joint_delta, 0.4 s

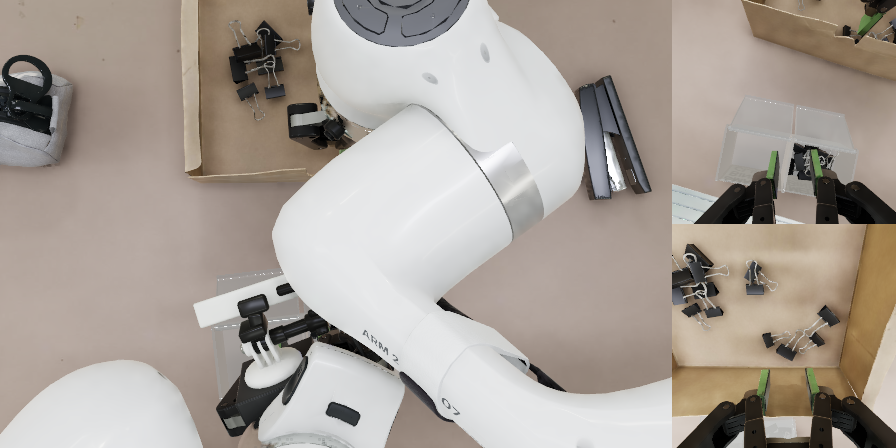R joints 39 15 -1 -112 3 123 34, 460 -48 66, -9 -1 -100, 7 -100 0, 36. L joints -55 -10 -6 -143 28 139 -101, 282 10 91, 35 2 -94, 36 -93 12, 35. Camera 362 -8 805, 3 -1 -100, 0 -100 1

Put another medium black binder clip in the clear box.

R500509501493500517501499 L535346569437384369586501
